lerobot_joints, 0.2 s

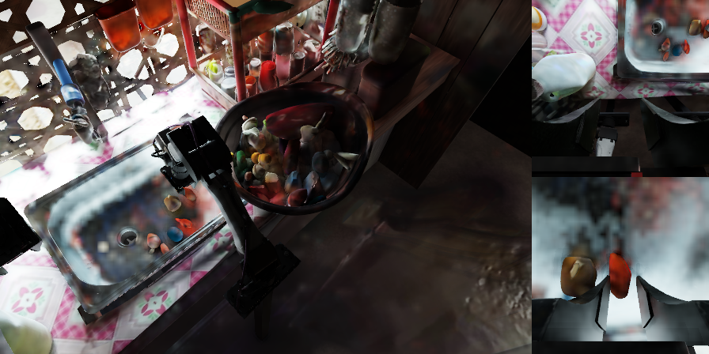R joints -8 135 79 -17 -3 -6, 427 -264 -96, 29 1 -96, -3 -100 -1, 38. L joints -14 87 110 -87 -6 -12, 280 152 311, 45 0 -90, 0 -100 0, 59. Camera -199 -4 941, 38 -39 -84, -70 -71 2
{"right_j1.pos": -7.8, "right_j2.pos": 135.2, "right_j3.pos": 79.3, "right_j4.pos": -17.4, "right_j5.pos": -2.7, "right_j6.pos": -5.5, "right_grip.pos": 44, "left_j1.pos": -13.6, "left_j2.pos": 87.3, "left_j3.pos": 110.5, "left_j4.pos": -87.1, "left_j5.pos": -5.7, "left_j6.pos": -12.1, "left_grip.pos": 68}

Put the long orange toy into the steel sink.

{"right_j1.pos": -8.1, "right_j2.pos": 136.0, "right_j3.pos": 80.0, "right_j4.pos": -14.3, "right_j5.pos": -2.2, "right_j6.pos": -6.0, "right_grip.pos": 44, "left_j1.pos": -13.6, "left_j2.pos": 87.3, "left_j3.pos": 110.5, "left_j4.pos": -87.1, "left_j5.pos": -5.7, "left_j6.pos": -12.1, "left_grip.pos": 67}
